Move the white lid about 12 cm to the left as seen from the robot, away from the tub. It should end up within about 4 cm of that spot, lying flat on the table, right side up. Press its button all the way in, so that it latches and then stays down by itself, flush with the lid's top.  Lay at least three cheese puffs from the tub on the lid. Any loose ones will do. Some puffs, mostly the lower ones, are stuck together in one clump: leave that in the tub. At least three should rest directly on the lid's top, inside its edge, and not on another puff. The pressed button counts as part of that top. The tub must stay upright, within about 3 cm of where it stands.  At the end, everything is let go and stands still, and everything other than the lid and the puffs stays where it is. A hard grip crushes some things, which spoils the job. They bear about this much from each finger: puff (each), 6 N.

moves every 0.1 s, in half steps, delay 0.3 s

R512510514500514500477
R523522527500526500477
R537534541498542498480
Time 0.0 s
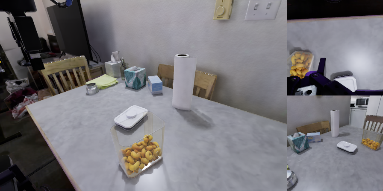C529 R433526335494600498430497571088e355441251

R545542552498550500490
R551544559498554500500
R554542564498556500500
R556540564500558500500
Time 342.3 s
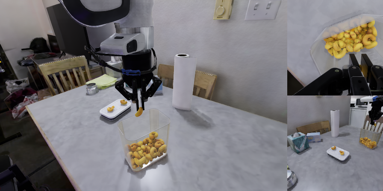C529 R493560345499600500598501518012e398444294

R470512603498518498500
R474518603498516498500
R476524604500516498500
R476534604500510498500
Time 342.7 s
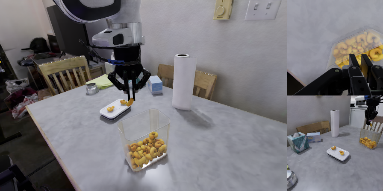C529 R485560356499600500600501509012e396444296

R476542606
R478546608
R477552612
R479556614
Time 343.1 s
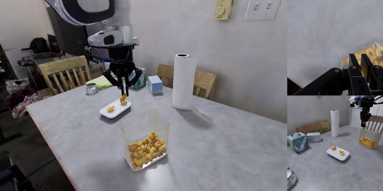C529 R479563367499600498600501502012e395446301

R479560614506500499500
R479562616506500499500
R478564618508500499500
R479564616508500499500
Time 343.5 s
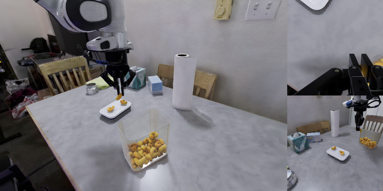C529 R473568377499600496600501502012e395449307

R476564618508502499500
R474566618508502499500
R474564618508502499500
R472566619508500499500
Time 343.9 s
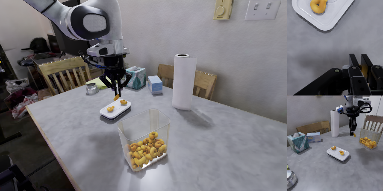C529 R468575388499600496600501503012e395453314

R470568619508500499500
R476562608508500501500
R476564604508500501500
R479560596510500501500
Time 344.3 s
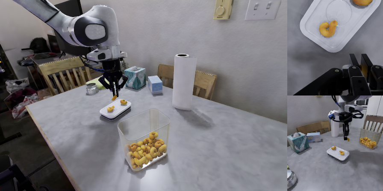C529 R462581399500600496600500502012e395459321

R485554585510502501500
R486554575510502501500
R489552567510502501500
R492548561510500503500
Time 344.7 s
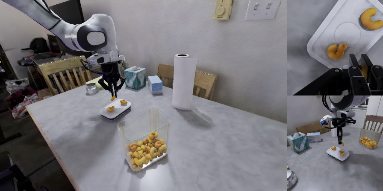C529 R458587408501600496600499503012e394464327

R493548556510500503500
R493546552510500503500
R494546548510500503500
R494542546510500503500
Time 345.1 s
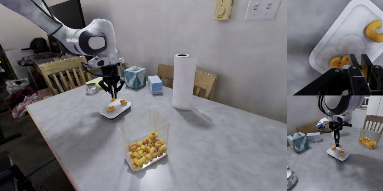C529 R457590411501600496600499502012e394467330

R494542544510500503500
R496544544510502503500
R496544544510502503500
R496540542510502503500
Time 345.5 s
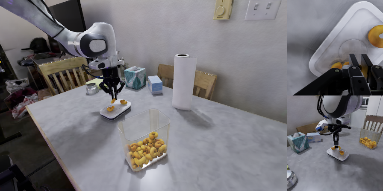C529 R457593412501600495600499503012e395469331

R496536542510500503500
R494530542510500503500
R495526540512500504500
R495526540512500504500
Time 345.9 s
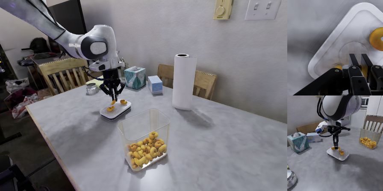C529 R457595412501600495600499502012e395470332

R495526538512500504500
R496524532508500503500
R499518520
R502510512
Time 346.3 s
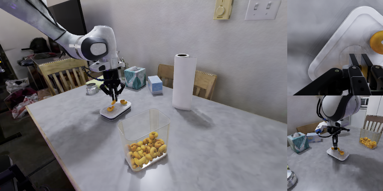C529 R456596415501600498600499501012e395471333

R503502506
R502496500
R500494498
R497494496
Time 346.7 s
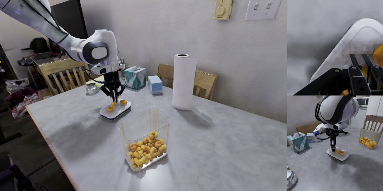C529 R457599418500600499600500501012e396474334

R497496496
R495496495
R495496495
R495496495
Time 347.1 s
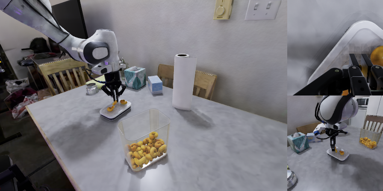C529 R457599418500600500600500502012e396474334

R495496495
R497496496
R497496496
R497496496
R497496496
R497498494
R497498494
R495500493
R497500494
R499500496
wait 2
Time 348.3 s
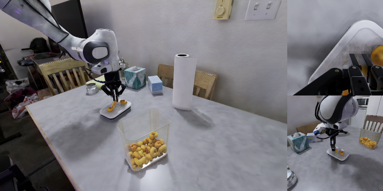C529 R457599418500600500600500502012e396474334

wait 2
R502502500
R502506500
R502508500
R502508500
R502508502
R502508502
R501506504
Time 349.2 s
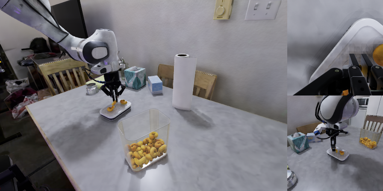C529 R456599417499600499600501502012e396473334

R501506504
R503506504
R503506504
R503506504
R503506504
R503506504
R503506504
R503504504
R503504504
R503502506
R503500506
R503500506
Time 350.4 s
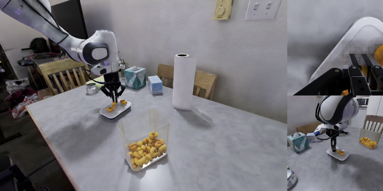C529 R456600417499600499600501502012e396474334

R503500504
R501500504
hold
R502500502500500500509
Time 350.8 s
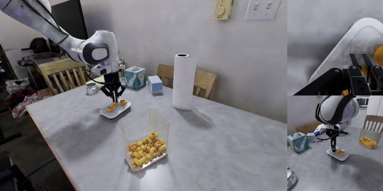C529 R456600417500600499600500502012e396474334

R500500500500500500509
R500500500500500500507
hold
hold
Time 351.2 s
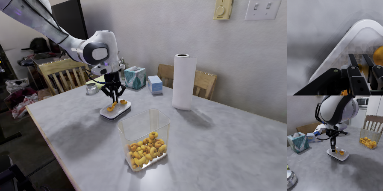C529 R457600418500600499600500502021e396474335

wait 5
R500486498
R500474498
R501450494
R500428488
R498400467498500502540
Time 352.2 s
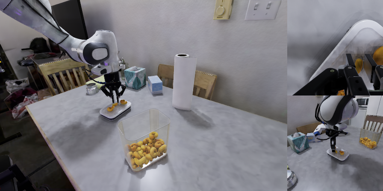C529 R457599418500600500600500502021e396474334

R497382447496500501540
R494380427496500501540
R490388410494498501537
R486408407494498501528
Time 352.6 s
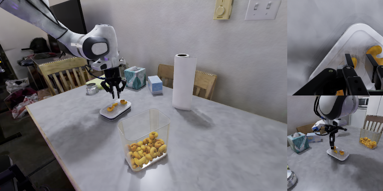C529 R458590419500600502600500501033e395470331

R482426411492496501519
R481452427492496501509
R481472443492496501500
R484486455494496501500
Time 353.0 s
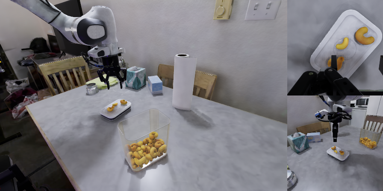C529 R460576412500600503600500500070e394461325

R487492462494496501500
R488494466494496501500
R490492468494496499500
R492490473
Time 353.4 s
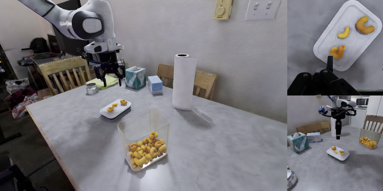C529 R458574409500600502600500501070e393458321

R492488481
R495490489
R499496496
hold
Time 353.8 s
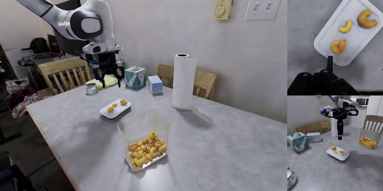C529 R457573406500600500600500502070e392456320

R504504503
R503504504
R503504504
R503504504
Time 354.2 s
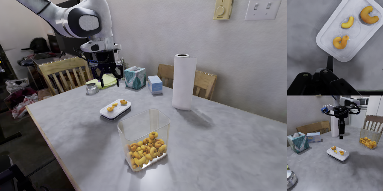C529 R457572405500600500600500503070e392455319

R503504504
R503504504
R503504504
R503504504
R503504504
R503502504
R503502504
R503500506
R503500506
R503498506
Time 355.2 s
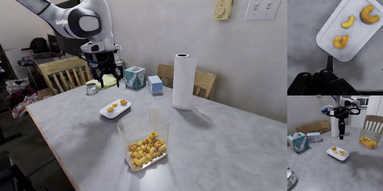C529 R457573405500600499600500503070e392455319

R501500504
hold
hold
hold
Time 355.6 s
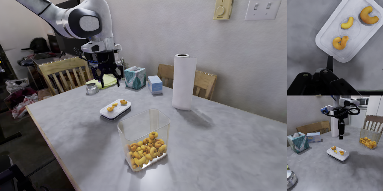C529 R457572405500600500600500503070e392456319

hold
hold
hold
hold
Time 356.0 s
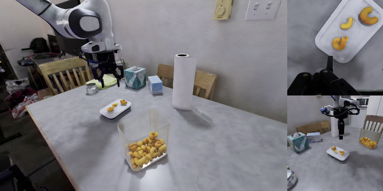C529 R457573405500600500600500503070e392456319

hold
hold
hold
hold
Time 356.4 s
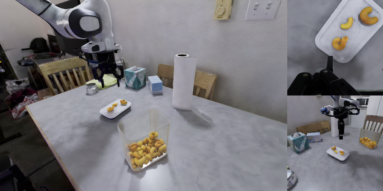C529 R457573405500600500600500503070e392456319

hold
hold
hold
hold
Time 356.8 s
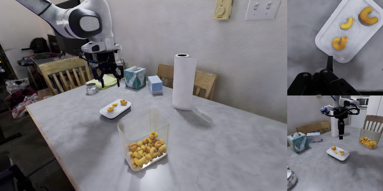C529 R457573405500600500600500503070e392456319

done
